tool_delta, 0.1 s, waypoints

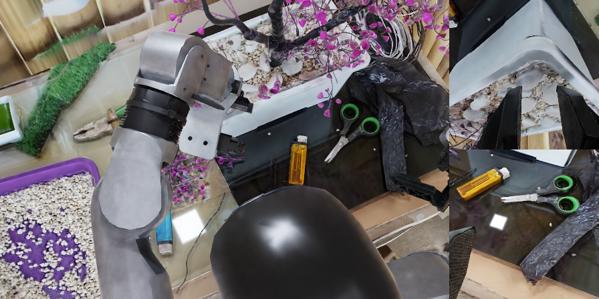R 262 655 297, -60 57 56, 70 3 72, 82. L -1 623 373, 15 91 39, -95 2 31, 24. Camera 761, 0 90 43, 100 0 0

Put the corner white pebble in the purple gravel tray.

L497492493501497501500
